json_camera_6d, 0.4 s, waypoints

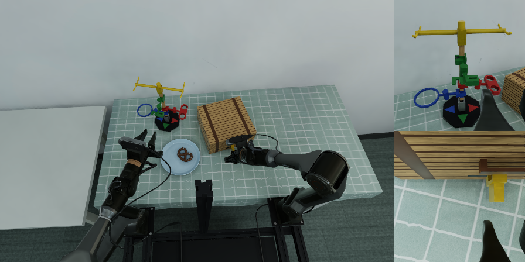R 178 105 1004, -8 4 100, 97 -24 9, 26. L -172 11 829, 25 -76 59, 97 24 -10, 29. Camera 981, -2 -50 -87
{"right": {"position": [0.178, 0.105, 1.004], "rotation": [-0.245, -0.969, 0.023, 0.966, -0.242, 0.089], "gripper": 0.026}, "left": {"position": [-0.172, 0.011, 0.829], "rotation": [0.062, -0.600, -0.798, 0.966, 0.238, -0.104], "gripper": 0.029}}

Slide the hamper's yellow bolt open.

{"right": {"position": [0.174, 0.095, 0.997], "rotation": [-0.236, -0.972, -0.011, 0.966, -0.236, 0.108], "gripper": 0.027}, "left": {"position": [-0.172, 0.011, 0.829], "rotation": [0.062, -0.600, -0.798, 0.966, 0.238, -0.103], "gripper": 0.030}}
